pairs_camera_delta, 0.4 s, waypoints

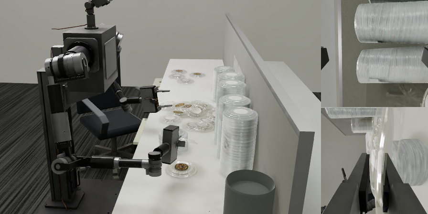R 88 145 1710, 38 -16 91, -6 98 19, 7. L 47 -49 2088, 92 -4 -39, 16 95 28, 80. Camera 894, 0 -94 -34

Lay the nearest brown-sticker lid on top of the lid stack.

R: position x=-1 y=+29 z=-20 rotation rx=-0.8 ry=+0.5 rz=+0.0 grip=-7 | L: position x=-1 y=-2 z=-4 rotation rx=+0.1 ry=+0.2 rz=-0.5 grip=+2
